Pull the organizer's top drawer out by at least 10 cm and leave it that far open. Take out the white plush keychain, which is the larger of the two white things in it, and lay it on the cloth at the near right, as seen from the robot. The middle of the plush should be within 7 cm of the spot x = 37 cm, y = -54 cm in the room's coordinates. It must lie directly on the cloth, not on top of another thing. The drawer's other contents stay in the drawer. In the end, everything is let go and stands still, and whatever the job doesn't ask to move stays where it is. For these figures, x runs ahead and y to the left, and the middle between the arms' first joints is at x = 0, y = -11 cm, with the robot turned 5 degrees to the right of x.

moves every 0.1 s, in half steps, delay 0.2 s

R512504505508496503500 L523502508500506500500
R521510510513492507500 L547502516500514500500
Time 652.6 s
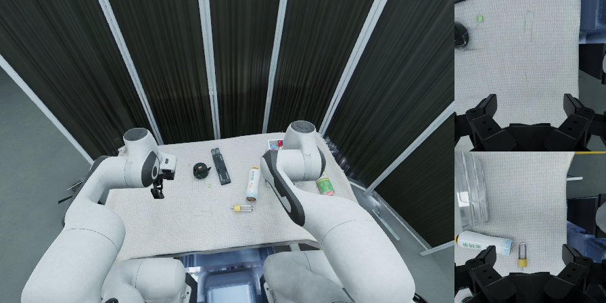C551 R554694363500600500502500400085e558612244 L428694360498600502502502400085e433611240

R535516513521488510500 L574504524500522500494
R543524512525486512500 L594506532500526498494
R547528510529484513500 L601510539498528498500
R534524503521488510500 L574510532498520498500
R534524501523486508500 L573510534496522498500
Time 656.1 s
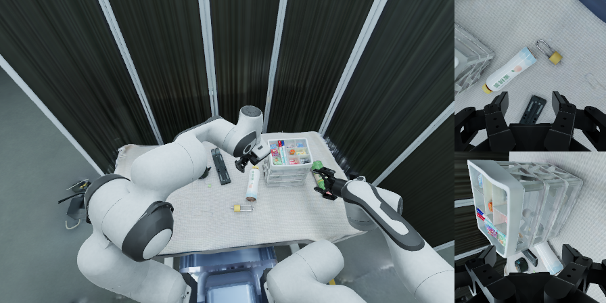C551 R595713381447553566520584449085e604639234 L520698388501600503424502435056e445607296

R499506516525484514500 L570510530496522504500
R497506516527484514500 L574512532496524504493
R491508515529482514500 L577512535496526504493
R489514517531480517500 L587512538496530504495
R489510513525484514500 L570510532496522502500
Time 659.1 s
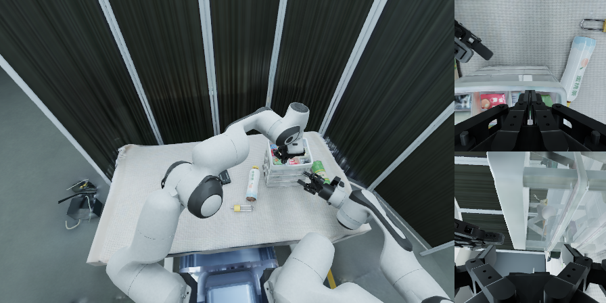C551 R585727394421496561500600508085e630685246 L565710404500600500400500496001e471637328

hold
hold
hold
hold
hold
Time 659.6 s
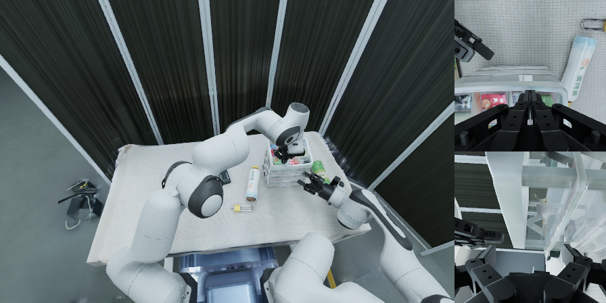C551 R585727394421496561501600507085e630684247 L565710404500600500400500496001e472637328

hold
R481496516500498500500 L498512496500498502499
R465494529500496500500 L499524492500496502499
R465494531 L499528492
R465494537e518496544 L499530494
R473494540e517494542 L500528496
R477496538 L500526500
R488498527 L502520500502494498499
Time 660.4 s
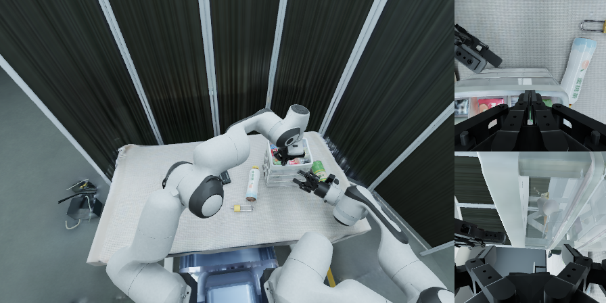C551 R579727397418495558500600507085e632684251 L565713403499600499400499496001e472638329

R492498523 L502520502502494498499
R494498522498504496500e506486519 L502520502504494496499
R494498522500506496500e506484521 L502524502504494496499
R494500520498504496500 L500522502504494496499
R494502518498504496500 L500526502504494498499
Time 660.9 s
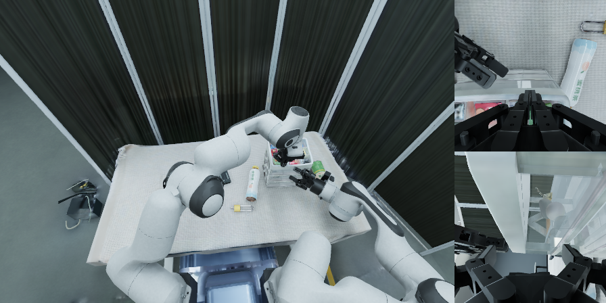C551 R575726400418495557499600508085e633683255 L565715403499600498400499496001e472638329

R497502516498504496500 L498532500504494498499
R499500516498506496500 L498536500504494498499
R503500514498506496500e503488510 L498536500504494498499
R503498512498506498500e501488508 L498536500502494498499
R503500510 L498536500502494498499
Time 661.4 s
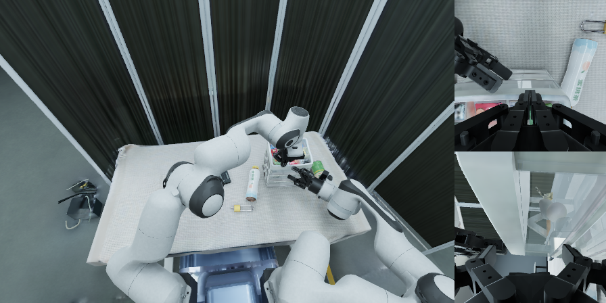C551 R573726401418495558499600508085e634682258 L565715403499600499400499497001e472638329

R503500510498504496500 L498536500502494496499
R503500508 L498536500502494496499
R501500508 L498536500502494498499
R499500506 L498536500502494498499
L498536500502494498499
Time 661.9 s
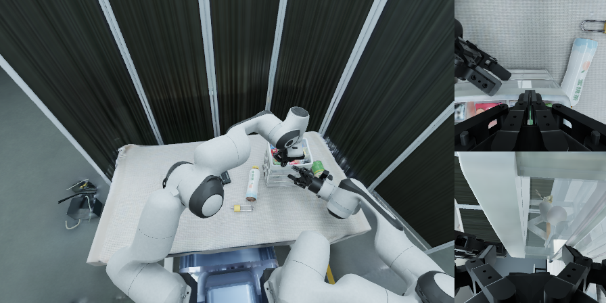C551 R574726402419496559501600508085e634680259 L565715403499600499400499497001e472638329

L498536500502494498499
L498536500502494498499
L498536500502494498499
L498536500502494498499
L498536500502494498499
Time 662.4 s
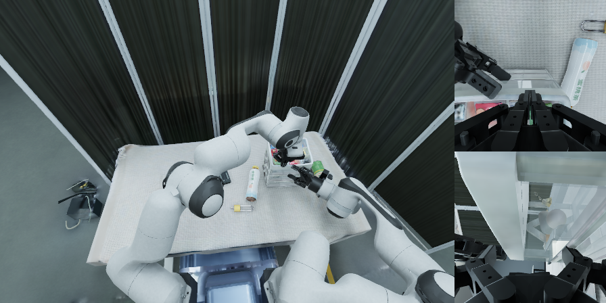C551 R574726403420496559501600508085e635680259 L565715403499600499400499497001e472638329

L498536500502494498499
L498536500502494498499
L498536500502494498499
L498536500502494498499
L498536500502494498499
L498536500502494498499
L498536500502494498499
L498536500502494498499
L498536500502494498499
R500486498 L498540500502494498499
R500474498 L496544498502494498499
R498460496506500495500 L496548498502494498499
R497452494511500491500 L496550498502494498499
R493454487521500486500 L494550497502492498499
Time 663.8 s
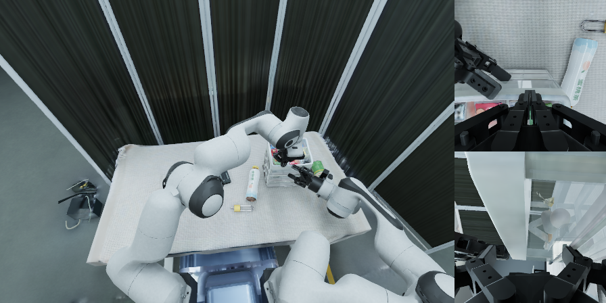C551 R574725403420497560502600508085e634680258 L565715403499600499400499497001e472638329

R492456481530498482500 L492550497502492498499
R491456465531496485500e486496457 L490550495500492500499
R492456453529496488500e480494446 L490550495500494500499
R494456433523496494500 L488550495500494500499
R497456415518494500500 L488550495500494500499
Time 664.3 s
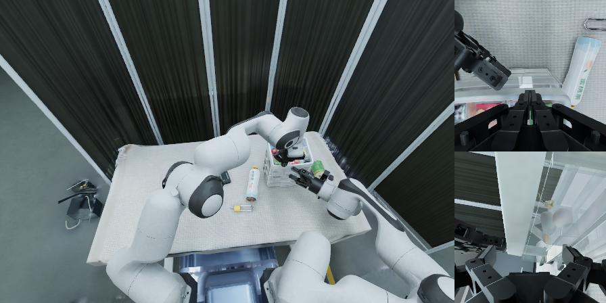C551 R574726400421500561512598515085e633677255 L565715403500600500400500496001e472638329

R499456400514492501500 L488550495500494500499
R497458389514492503500 L486550495500494502499
R495458413512492503500 L487552493498494502499
R493460415512490503500 L487552493498494502499
R491462415512490501500 L487552493498494502499
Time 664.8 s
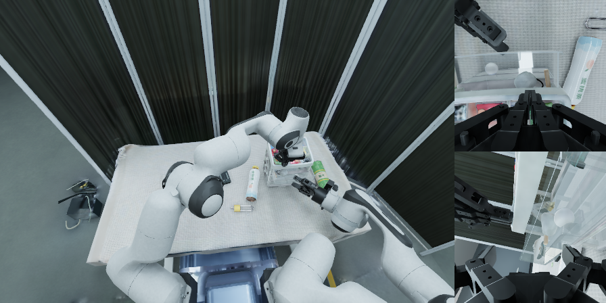C551 R575726385422500563515597518085e626671242 L566715403501600501400501496001e472638329

R491462419512488501500 L487552493498494502499
R493464421512490503500 L487552493498494502499
R491464435512490503500e451492442 L487554491498494502499
R490466447512490503500 L487554491498494502499
R489466465512490503500 L487554491498494502499
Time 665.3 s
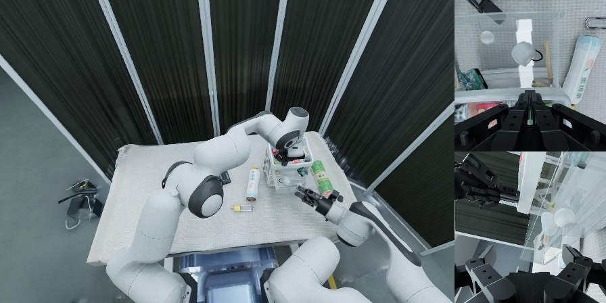C551 R576725373422500563515597519085e618666232 L566715404501600501400501496001e472638329

R488466477510490503500 L487554491498494502499
R487496483510490503500 L487554493498494502499
R489524485510490503500 L487554493498494502499
R491536483510490505500 L488536497498494502499
R497540484510490505500 L488512503500492502499
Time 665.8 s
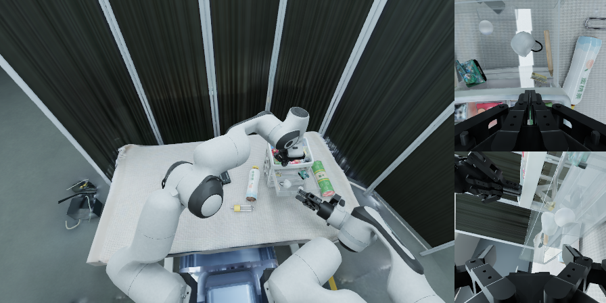C551 R576726370422500563516597519085e615665229 L566715403501600501400501497001e472637328

R522530478508490503500 L496484502500492502499
R543520470506490501500 L502456500502492502499
R543512472504490500500 L504452500502492500499
R556504461502494498500 L522458482504494500528
R565496447498494498500 L535474463506494501528
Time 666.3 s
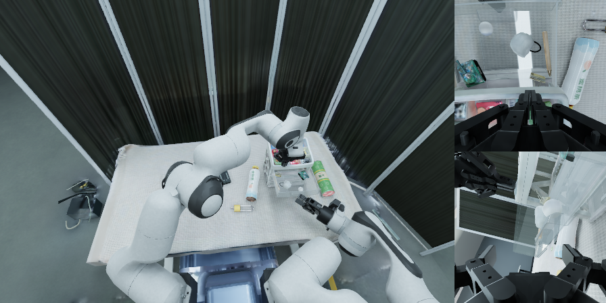C551 R578730367422497562514596522085e615666228 L566713403500600500400500496001e472637328

R574492438494494497500 L545486448508494501525
R577474438488496495500e451458468 L547494442510492503539
R575458446483498492500e444446469 L547496442512492503530
R570444452479500492500 L545498446514492501521
R545460462480496494500 L527498464512494501511
